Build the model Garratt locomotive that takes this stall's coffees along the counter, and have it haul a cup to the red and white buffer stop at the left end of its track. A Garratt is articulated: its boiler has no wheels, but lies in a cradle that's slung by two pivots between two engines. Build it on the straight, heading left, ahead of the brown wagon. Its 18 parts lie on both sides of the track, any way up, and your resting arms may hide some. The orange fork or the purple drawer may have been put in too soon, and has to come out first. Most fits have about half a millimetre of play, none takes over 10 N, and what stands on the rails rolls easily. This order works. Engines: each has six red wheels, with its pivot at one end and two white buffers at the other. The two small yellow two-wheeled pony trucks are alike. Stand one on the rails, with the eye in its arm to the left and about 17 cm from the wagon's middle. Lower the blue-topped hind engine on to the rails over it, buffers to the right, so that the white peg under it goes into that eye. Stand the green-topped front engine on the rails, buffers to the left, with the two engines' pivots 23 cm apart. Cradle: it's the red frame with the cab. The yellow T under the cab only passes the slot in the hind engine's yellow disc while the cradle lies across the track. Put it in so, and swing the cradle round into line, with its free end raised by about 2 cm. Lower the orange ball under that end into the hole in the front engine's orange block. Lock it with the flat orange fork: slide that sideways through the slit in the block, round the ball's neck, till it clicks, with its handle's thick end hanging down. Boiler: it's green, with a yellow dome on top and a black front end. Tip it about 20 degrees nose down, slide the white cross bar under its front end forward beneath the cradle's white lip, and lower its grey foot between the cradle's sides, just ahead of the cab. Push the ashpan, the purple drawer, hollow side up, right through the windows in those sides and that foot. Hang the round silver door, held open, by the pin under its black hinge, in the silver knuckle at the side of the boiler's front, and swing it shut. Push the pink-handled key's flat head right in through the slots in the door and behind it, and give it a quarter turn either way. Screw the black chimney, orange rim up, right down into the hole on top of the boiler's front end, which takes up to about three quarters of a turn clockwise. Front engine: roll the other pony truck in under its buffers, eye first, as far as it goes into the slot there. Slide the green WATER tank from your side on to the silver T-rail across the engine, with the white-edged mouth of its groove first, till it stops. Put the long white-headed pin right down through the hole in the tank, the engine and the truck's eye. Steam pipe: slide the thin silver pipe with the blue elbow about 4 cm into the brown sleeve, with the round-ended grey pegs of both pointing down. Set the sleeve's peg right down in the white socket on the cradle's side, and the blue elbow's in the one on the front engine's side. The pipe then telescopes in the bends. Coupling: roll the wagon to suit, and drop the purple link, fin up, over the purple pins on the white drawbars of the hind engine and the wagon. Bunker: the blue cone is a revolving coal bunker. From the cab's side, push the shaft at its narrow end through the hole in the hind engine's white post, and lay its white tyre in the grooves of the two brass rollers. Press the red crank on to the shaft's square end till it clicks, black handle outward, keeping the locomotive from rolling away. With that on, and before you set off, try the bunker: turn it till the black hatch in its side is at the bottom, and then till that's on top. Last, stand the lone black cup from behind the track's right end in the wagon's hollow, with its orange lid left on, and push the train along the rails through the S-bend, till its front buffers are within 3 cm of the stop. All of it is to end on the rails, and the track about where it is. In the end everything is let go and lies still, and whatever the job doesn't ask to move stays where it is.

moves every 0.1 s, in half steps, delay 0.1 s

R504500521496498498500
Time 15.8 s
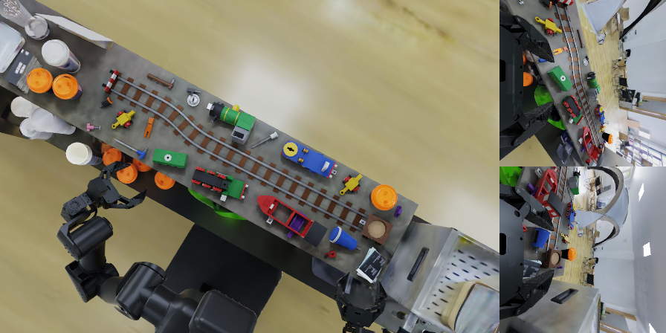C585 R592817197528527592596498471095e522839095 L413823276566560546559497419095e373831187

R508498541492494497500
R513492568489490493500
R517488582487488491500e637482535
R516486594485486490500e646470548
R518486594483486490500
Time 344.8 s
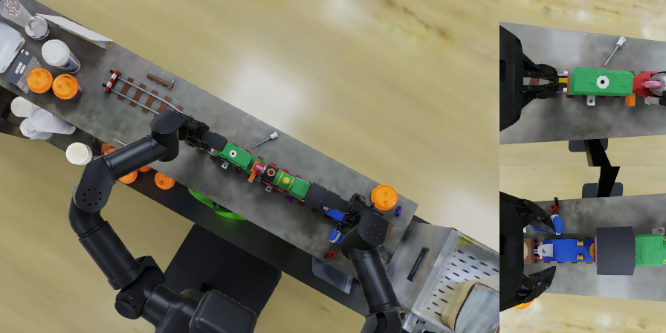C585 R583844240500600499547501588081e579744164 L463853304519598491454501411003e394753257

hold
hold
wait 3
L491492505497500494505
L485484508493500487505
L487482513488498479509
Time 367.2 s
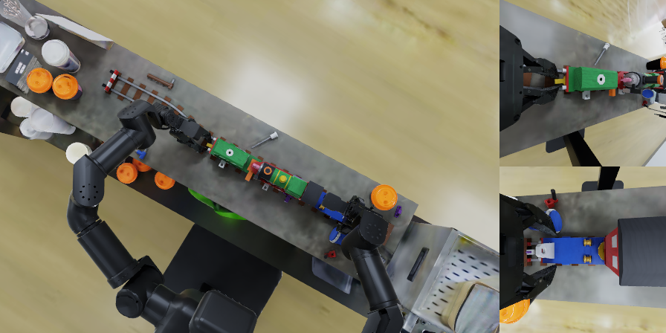C585 R584852239499600500548501588080e581749163 L463855302549582471451498413023e387766256

L506492505
L503492506
R504500498 L503492506
R504500498 L503492506
R504492498 L501484510
R502484498 L497478512
R502472500 L490468517
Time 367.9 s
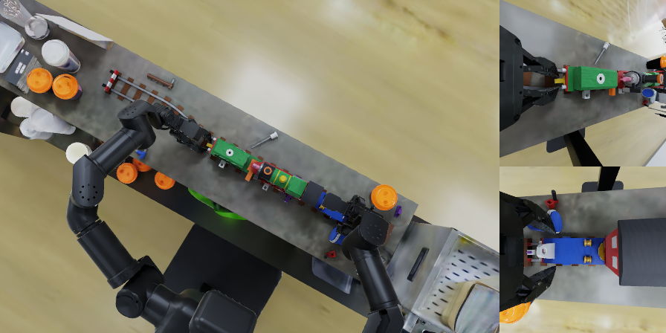C585 R584851238499600500547501588081e581749163 L462854302548582471451498413024e387765256

R502462500 L484462520
R504466502 L488464521
R502474502 L492470517
R500486500 L497480512
R500494500 L501486510
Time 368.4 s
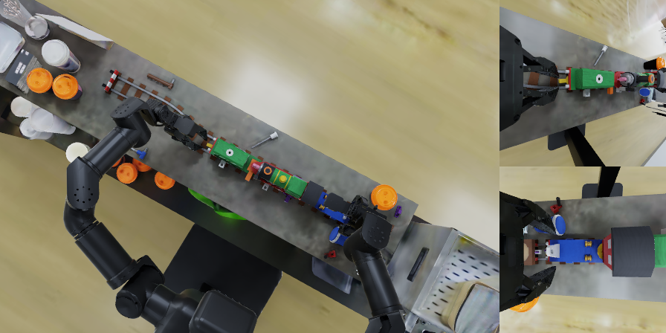C585 R585844238499600500547501588081e581746162 L459849304548583471451498413024e385764255

L503490508
L503490508
L503490508
L503490508
L503490506
L503490506
L503492506
L504494504
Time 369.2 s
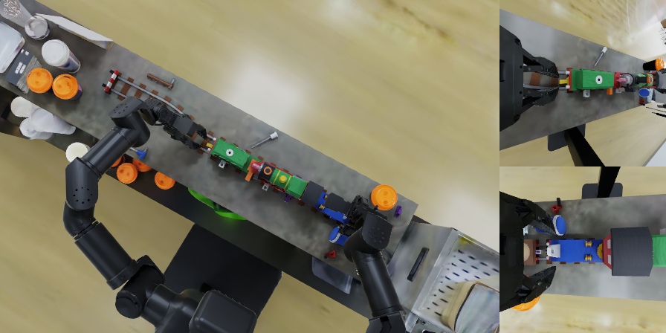C585 R585844238499600500547501588081e581745161 L459848304549582471451499413024e384764254

L504494504
L504494504
L504494504
L504494504
L502496504
L502496504
L502496502
L502496502
L502496502
L502496500
L502498502
L502498502
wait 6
R498486500502498500500 L502480500500496500500
R496472502502496498500 L500460500500492502500
R496464504502494498500 L504432498502488502500
R496464504502492498500 L506416499502486504500
R496464502502492498500 L528402499504478504500
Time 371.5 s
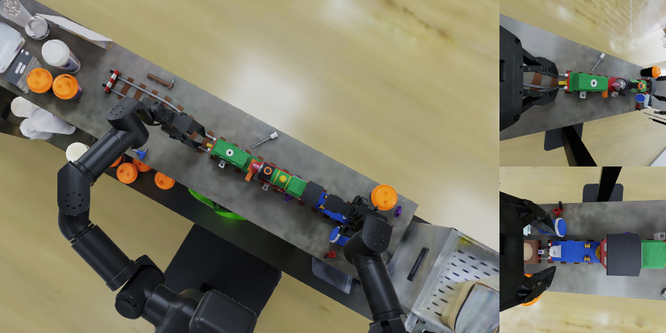C585 R584839238499600501545500589081e581743160 L459839305549583475458498409024e382761252

R498464502502494498500 L546398501505470507500
R496454502502492498500 L583424497507464509500
R494446501504490496500 L609454498507462511500
R489418505506484497493 L620484491505464513500
R485396504506480497493e500476466 L619498493505462513500e603460533
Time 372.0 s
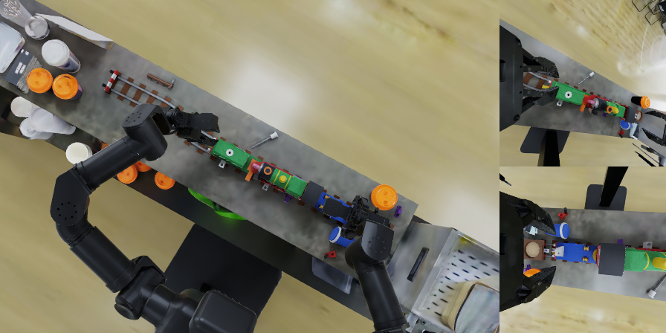C585 R582828238500600502538498593081e580738156 L477822306549587494490499400024e388749252

R485374506509478495491e500476464 L619504493502462514500
R479368506508474497494 L621502493503462512500
R477364508509472495493 L617520496504460515500
R477362510511472493495 L609540496504458515500
R451378509513464493486 L569572495503466512500
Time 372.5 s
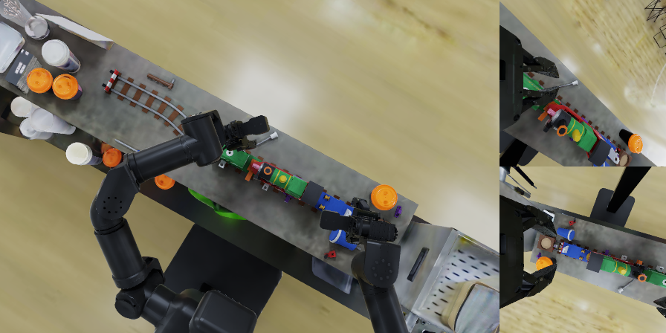C585 R576798238502600507516493598071e579731148 L507824305537592515528504404024e417743258

R427392508515456492487e492482481 L532594497501474508500
R397436507515450490475e497492488 L504596502499480506500
R376472509515446492480 L498588496499486506500
R379496505511454493482 L498568498500490504500
R393498505509466495490 L498556496500492504500
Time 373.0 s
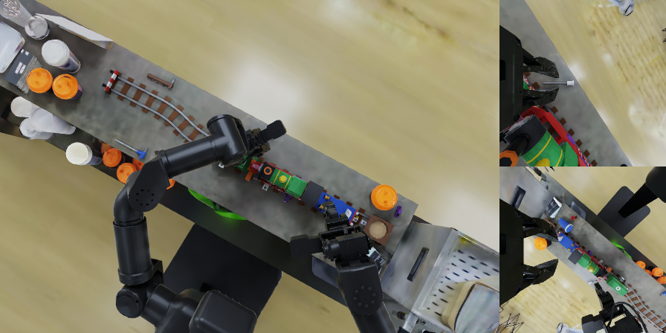C585 R553781240503598520475481595046e576727145 L514844306528593523547507412024e430751261

R417500503505476494495 L498530496
R439500504502482496500 L498512496
R468500503502492498500e501504512
R488500501e505508507
hold
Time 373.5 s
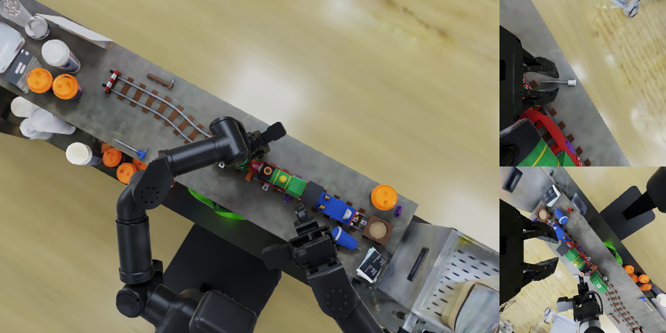C585 R538780241502597525460478589039e574725148 L513849305526594524549508413024e431753262

hold
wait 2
R515502510504494504500 L498488502495500493500
R528502519507488509500 L498478502490500485500
R551506536512482517500 L491472509484500476500
R564508545518476522500 L489474509479500472500
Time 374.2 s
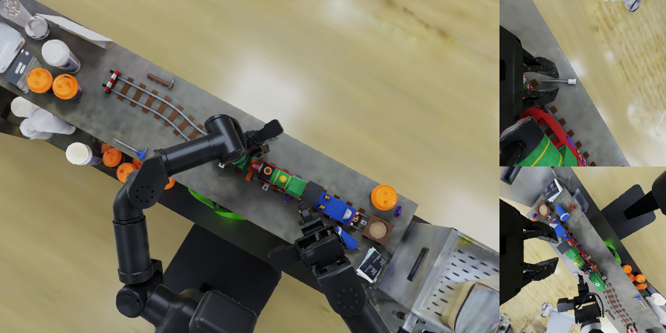C585 R542781245494595530452471583039e578731148 L513846305535592516548497412024e426754262

R574512546518476524500 L482484514477498469493
R572512544516476524500 L480494516477498467493
R556510536512482519500e521560526 L478516514475498467492
R543510529508488515500e513548528 L483530512475498467495
R518508516505494509500 L485538508480498476500
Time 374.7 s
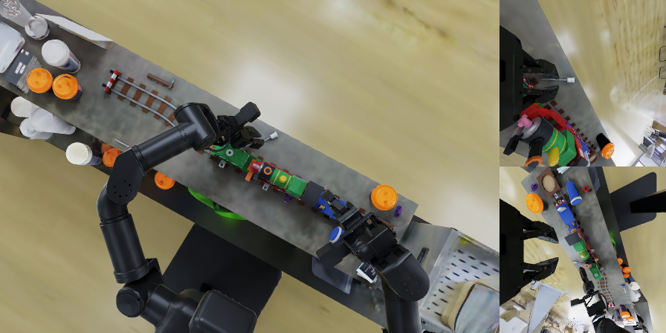C585 R556782253474589538444454569039e585743149 L511845306559581499543468415017e414759263

R505506509 L487538507486498482500
R496500504 L494522503493498491500
R498498502 L491512505
L498500504
L498500504
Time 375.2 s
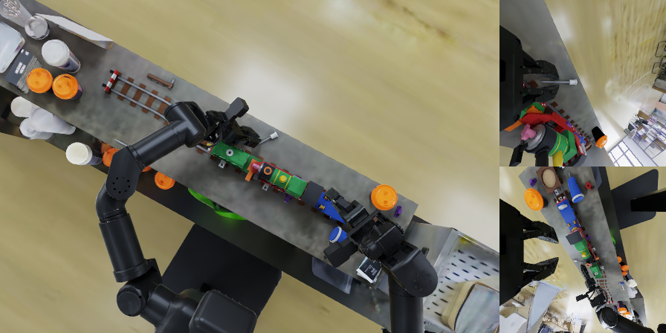C585 R558783255471587539444452567039e585746151 L509850307567574493540457419015e410766264

L498500504
L498500504
L498500504
L498500504
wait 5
L504502498495490506500
L508506497491478509500
L509504493495486508500
L509506493
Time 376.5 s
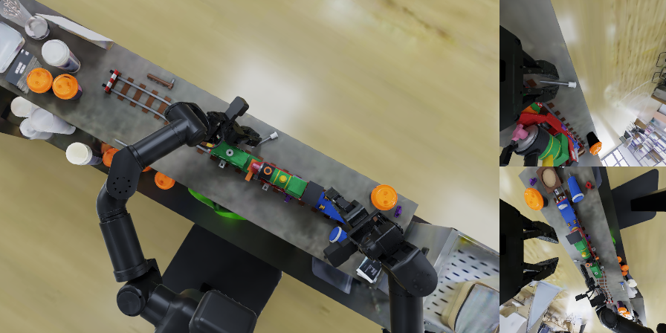C585 R557783255471587539444451567039e585746151 L510851308565576497549456425015e411766264

L511508493
L511510495
L508508497498498500500
L508508497
L508508499
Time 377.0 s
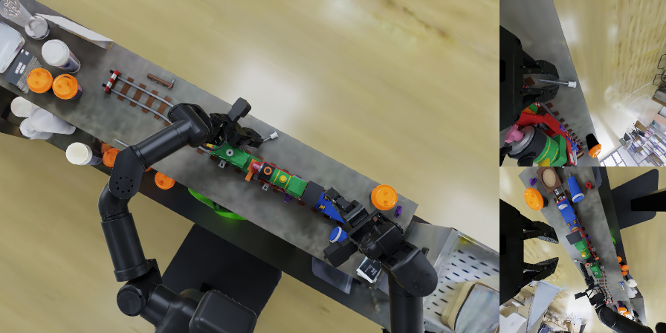C585 R557783255471587539444451567039e585746151 L511853307564577497550456426015e412767264

L508506497
L506506497500500502500
L506506497
L506506497
L504506496
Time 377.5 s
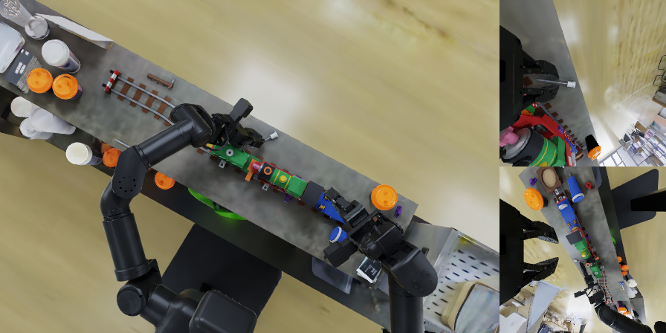C585 R557783255471587539444451567039e585746151 L513854307564577497551456426015e414767265

L504504498
L504502498
L506504499500498500495
L506504497500498500495
L505506494
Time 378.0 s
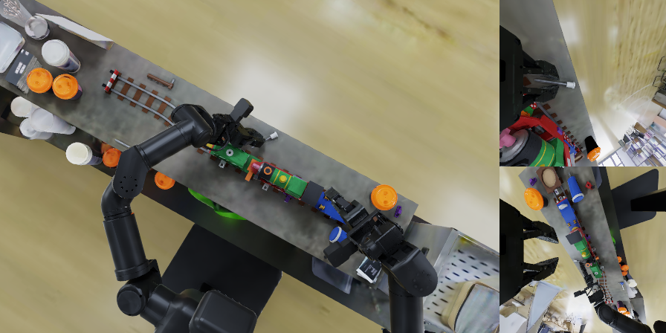C585 R557783255471587539444451567039e585746151 L513855307564577498552456427013e414768265

L507504495
L506506497
L506504497
L504506496
L504506496500502502490
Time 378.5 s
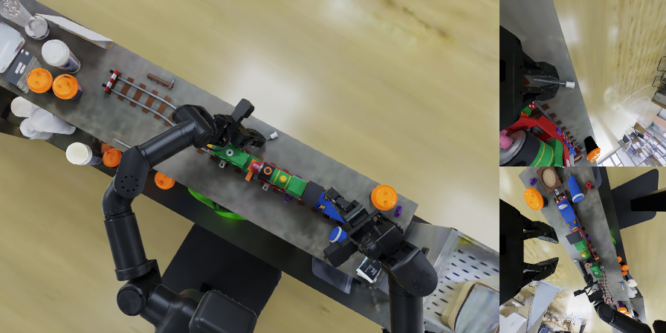C585 R557783255471587539444451567039e585746151 L514855307564577498552456427010e415768265

L503504494500502502490
L500504496500502502494
L498504496500500502494
L498504496500500502494
L498504496
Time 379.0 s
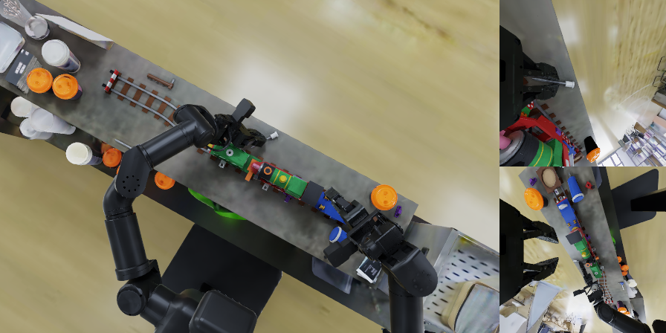C585 R557783255471587539444451567039e585746151 L515855307564577498552456427007e415768265

L498504496
L498504496
L498504496
L498504496
L498504496
L498504496
L498504496
L498504498
L498504498
L498504498
L498504498
L498504498
L498504498
L498504498
L498504498
L501486494498502498494
L501468492498504496494
L505442492499504492494
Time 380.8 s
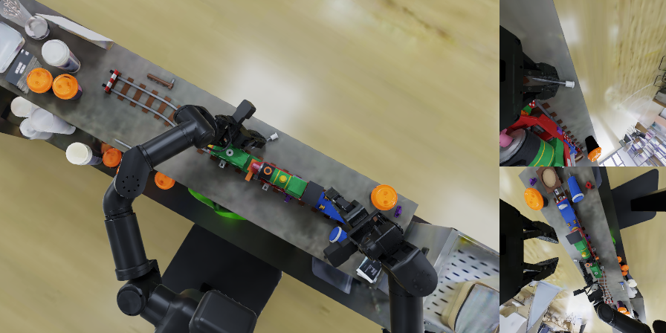C585 R557783255471587539444451567039e585746151 L514855306563577497551456426007e415767265

L512420497501502488494
L515410496501504486494
L515412496501504486494
L515410496501504486494
L515408494501504486494
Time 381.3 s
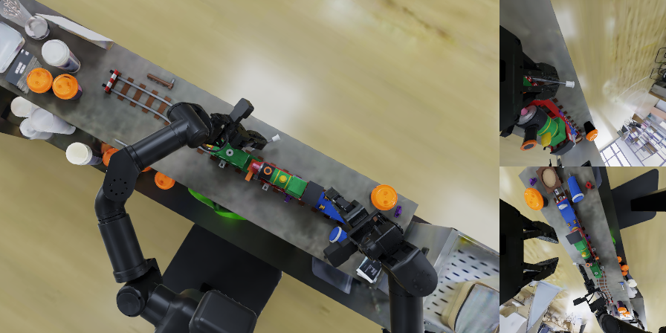C585 R557783255471587539444451567039e585746151 L515840302568573494544452424007e410762263

L515394492502506484494
L517384488500506484494
L525376476500508478494
L530372465501510474494
L536398442501512472494
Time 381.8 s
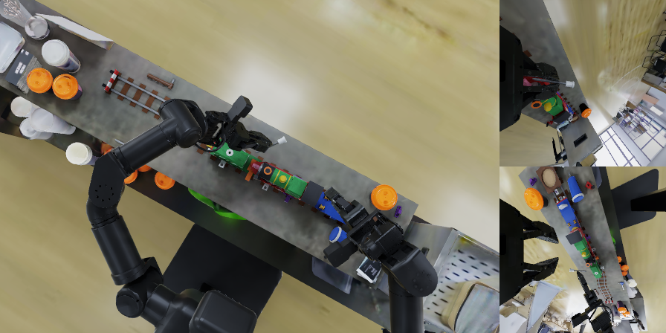C585 R557783255471587539444451567039e585746151 L520814296577562487531445422007e405757261

L544422424499514470494
R491510507 L548458407497516470494
R480520516 L551480401499516470494
R469536525498498502500 L547504402499514476494
R463546530 L542512412498510480494
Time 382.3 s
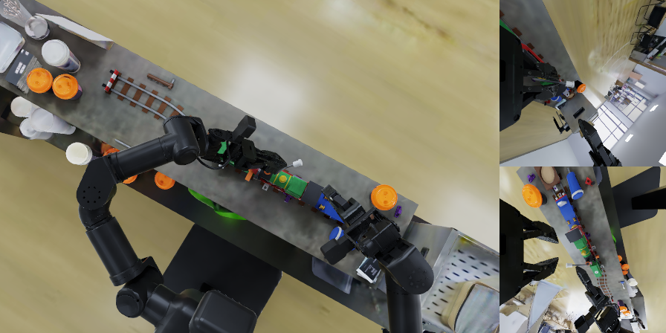C585 R555784257470587540444450567039e585746152 L530805276587544478509441420007e399759260

R469556531 L531514435498506486494
R473562525 L523512452497506490494
R482554518 L514502481499502494494
R487544513e500524518 L507494495
R493524507e501520510 L504490504
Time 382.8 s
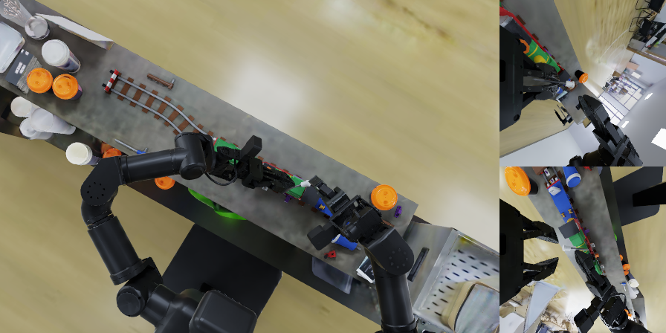C585 R548795264470587539444451567039e584749158 L536809263589537472500439421007e399764261

R494512499 L504488504
R500504498 L504488504
L504488504
R502502498 L505488507
R502502500 L505488507
L504490504
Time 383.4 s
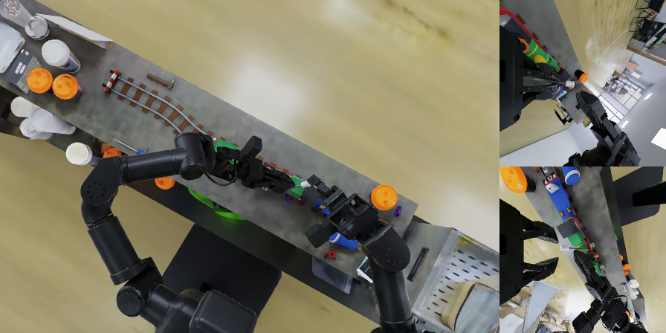C585 R547797265469587539444451567039e584751159 L536809263589536472500439421007e399764261

L504490504
L504492504
L504492504
L504492504
L502492504
L502492504
L502494504
L502494504
L502494504
L502494504
L502496502
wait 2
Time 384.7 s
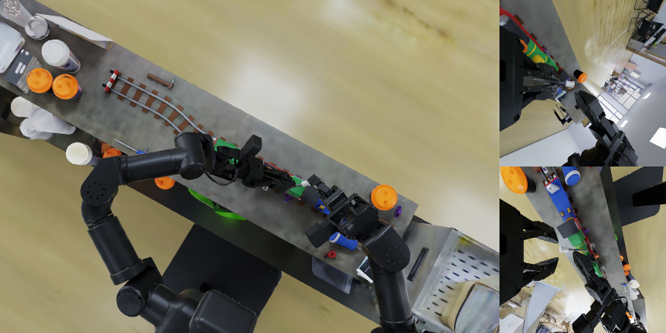C585 R548798265470587538444451567039e584750159 L536808263589536473500439421007e399764261

hold
R498504498492512495500
R496508496487522491500
R486514497491516491500
R488520501494510495500
R494520501494508497500
R494516503
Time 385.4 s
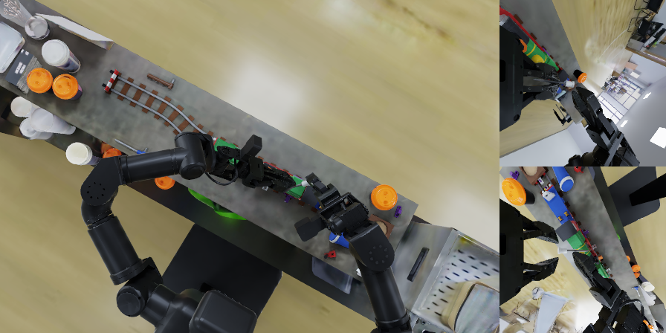C585 R547801265479591536452459578039e583748160 L536808263589536473500439421007e399764261

R494514503
R496514504
R496516504
R496516504
R498514502
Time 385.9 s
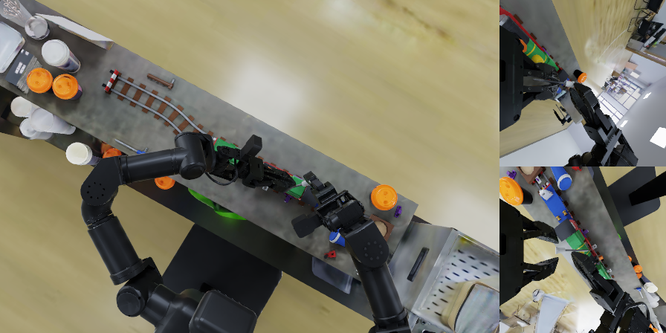C585 R546804266480592535453460578039e582749161 L536808263589536473500439421007e399764261

R498508500500500500461
R498504500500500500461
R498502500500498500470
R500502500500500500480
R500504498500500500480
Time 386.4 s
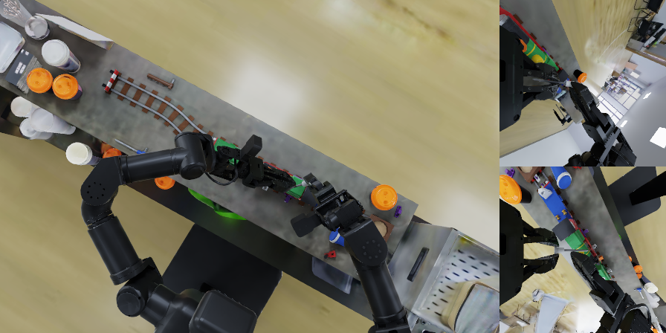C585 R546805267480591535453460578020e582749162 L536808263589536473500439421007e399764261

R500504498500500500480
hold
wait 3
L500500500500500500519
L500500500500500500519
L500500500500500500516
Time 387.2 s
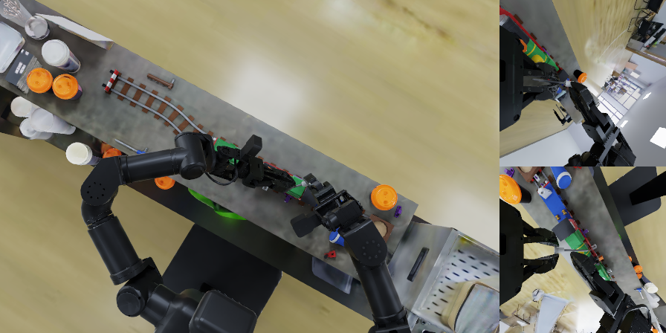C585 R546806266480592535452460578020e582749162 L536808263589536473500439421018e399764261

R500496502 L498502500500500500507
R500496502
hold
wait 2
L486498502
L475492505
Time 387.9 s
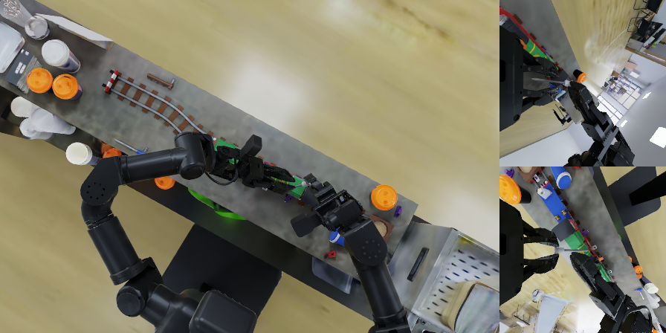C585 R546805266480592535453460578020e582749162 L536807263590535473500439421024e398764261

L456484513
L444478516
L450480519
L464484514
L481492504
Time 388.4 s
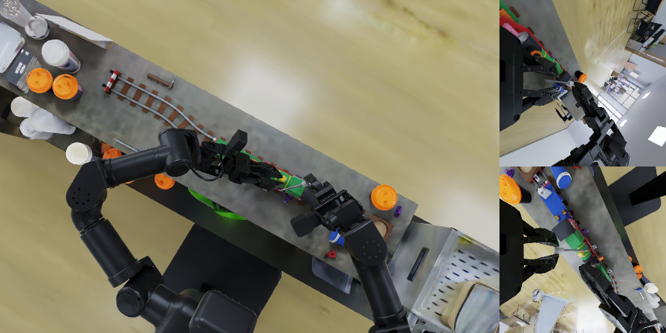C585 R546805266480592535452460578020e582749162 L525804267590535473500439421024e390764258

L494498501
hold
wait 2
R489486505502496496490 L483504508506504505500
R477470510507492493490 L468504519511506509500
R458448520513484489490 L447502541517506514500
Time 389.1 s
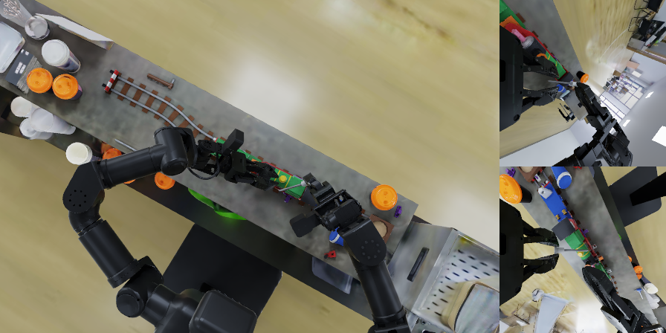C585 R545804267481591536451460577020e582748162 L522804267588538472499441419024e389763257

R445438524518480486490 L432502549520510518500
R432438531522474480490 L417502562526512521500
R426444532527470477490 L408502569530514523500
R424462530527468477490e481492524 L400502572531514525500
R427474528527468477490e485502525 L400502570531514525500
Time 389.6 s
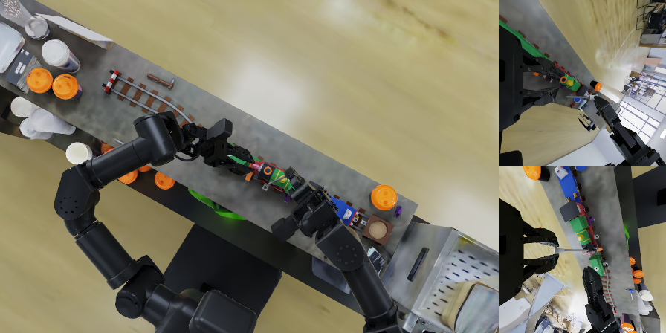C585 R531790274487586549430457557020e577742166 L501807280575560472498460408024e386758254

R427490526524468478490 L400504568532514523500
R429498525524468478490 L400506568531514525500
R433502523525468476490 L398506566531514525500
R435502523527468477490 L401506562531516525500
R435506523527468477490 L399508562531516525500
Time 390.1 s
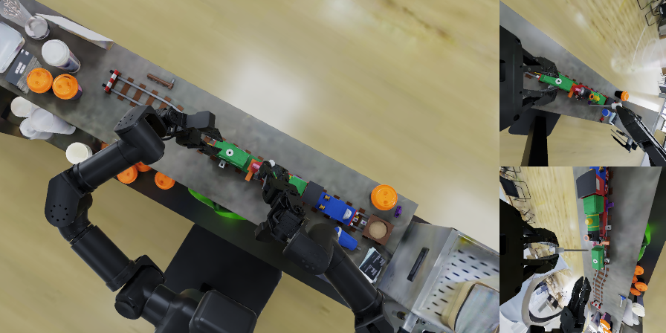C585 R514786282488575565410464525020e573742172 L475809298554583484491487401024e382755251

R435512523525470476490 L401510562529516525500
R431520523523470476490e482518532 L401510562529516525500
R429526525523468476490e482524534 L399510564529516525500
R423546524522468478490 L399510562529516525500
R421562526524468478490 L399510562529516525500
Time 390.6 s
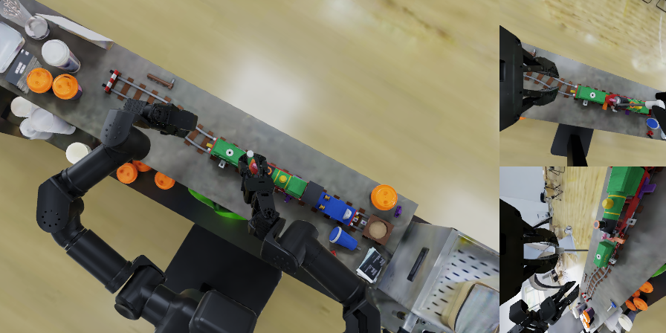C585 R498788289483561578402482493020e568744178 L449812314531595503475511404024e376757247

R429580521518472482490 L412508555526514521500
R440582516514478483490 L422508548522510518500
R455568511509486489490 L442506534517508514500
R463556506505488492490e487540525 L459504524511506509500
R482532502502494496490e497528514 L478502514506502505500
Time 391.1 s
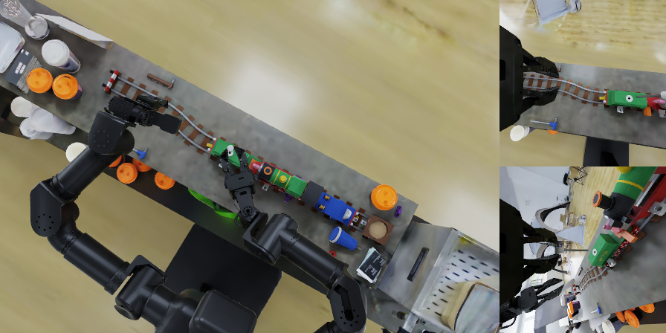C585 R484803295476551583404500472020e563751186 L429814326515597520462525411024e371762244

R492514499 L491500505
hold
hold
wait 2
R498508500496500500490
R500514500492500497490
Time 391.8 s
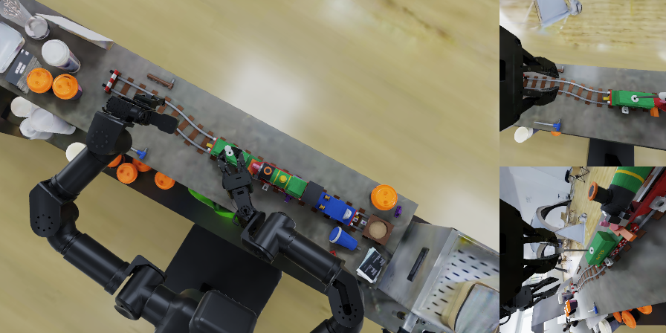C585 R482806295475551582404500471020e563754188 L428814327514597522461526412024e370763243

R500514502494500497490
R500510502
R500514500
R502518500
R500518498
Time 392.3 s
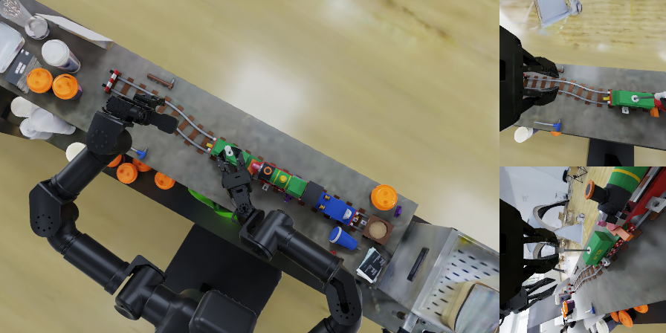C585 R482809295476553581404501471020e561755189 L428814328514597522461526412024e370763243

R500518498e504522502
R500512498e504520502
R502508500
hold
hold
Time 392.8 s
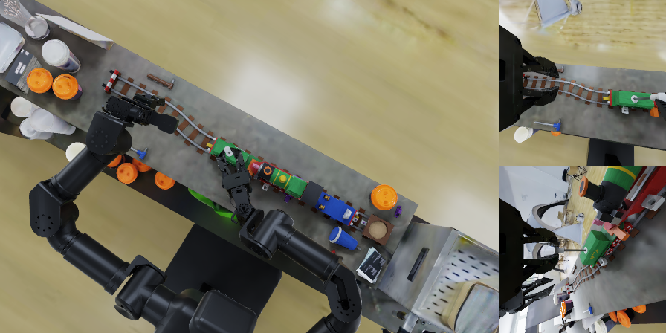C585 R481811295476554581404501471020e562758189 L428814328514597522461526412024e370763243

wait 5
R502514500
R500528500
R500540498500500502490
R498542498
R498544496
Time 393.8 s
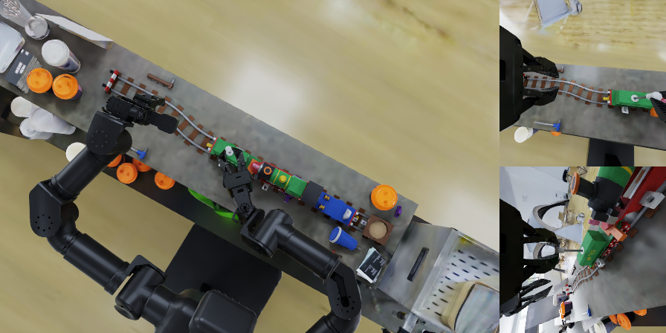C585 R482816295476553581404500471020e562761190 L428814328514597522461526412024e370763243

R498540498
R498536496e502534502
R498530498e502534502
R498524498
R498520498
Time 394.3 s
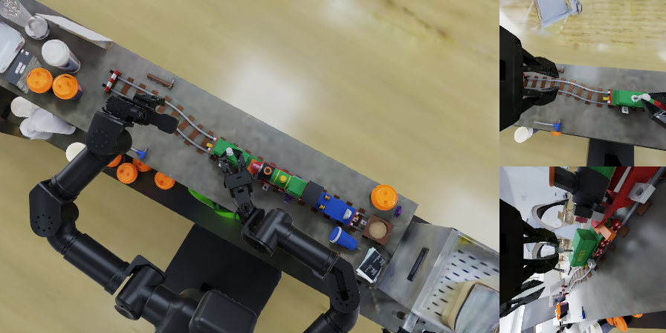C585 R482824295475553581404500471020e563767190 L428814328514597522461526412024e370763243

R498518498
R498520498
R498518498
R498516498
R498516498
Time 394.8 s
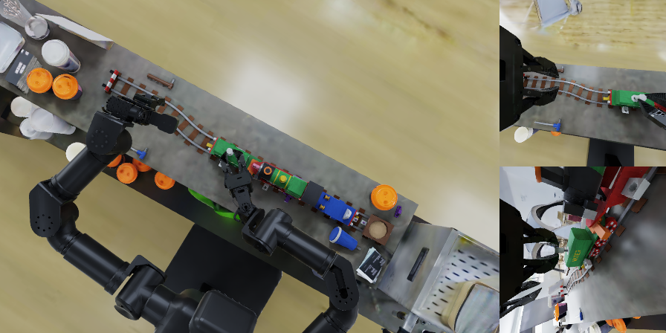C585 R482827295475553581404500471020e563770190 L428814328514597522461526412024e370763243

R498518498e500524500
R498516498e500524500
R496508500
hold
hold
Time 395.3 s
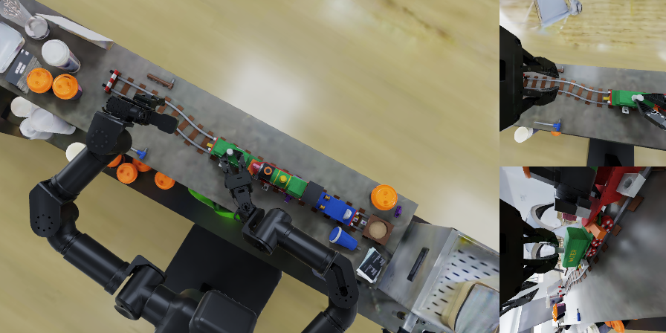C585 R482829295475553581404500471020e563773190 L428814328514597522461526412024e370763243

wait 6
R500500500500500502514
hold
R500500500500500500515
R502498500500500500509
R502498500500500500505
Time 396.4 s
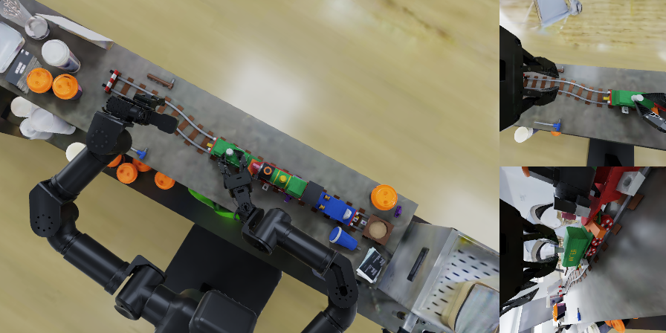C585 R482830295475553581404499471034e563773190 L428814328514597522461526412024e370763243

hold
hold
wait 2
R505496494
R505492488
R509484477
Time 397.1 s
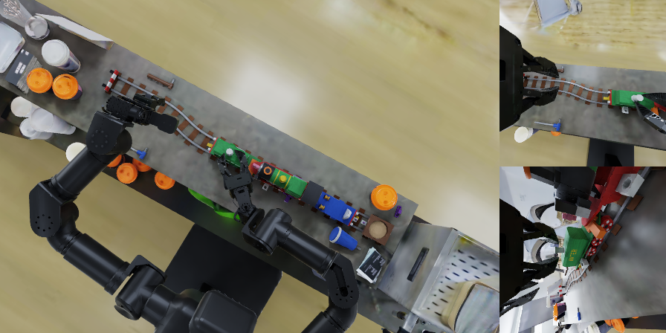C585 R482829294475553581404499471035e563773190 L428814328514597522461526412024e370763243

R511480471
R511482475
R508486481
R505492490
R502496498e502510498
